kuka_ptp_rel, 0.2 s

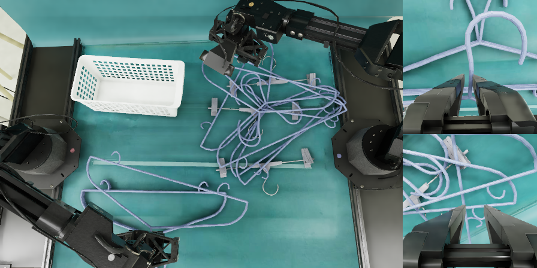R joints -32 24 -8 -3 73 -89, 262 -85 116, 4 -2 -100, 55 83 0, 16. L joints -34 13 7 0 71 58, -229 133 135, 1 0 -100, 5 100 0, 4. Camera -144 5 799, 26 1 -97, 0 -100 -1

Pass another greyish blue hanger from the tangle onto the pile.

R: PTP_REL {A1 0.10, A2 0.03, A3 -0.11, A4 -0.01, A5 0.03, A6 19.00}
R: GRIP(17.3)
L: PTP_REL {A1 -1.45, A2 1.79, A3 0.79, A4 -0.05, A5 -2.65, A6 -7.31}
L: GRIP(0.0)
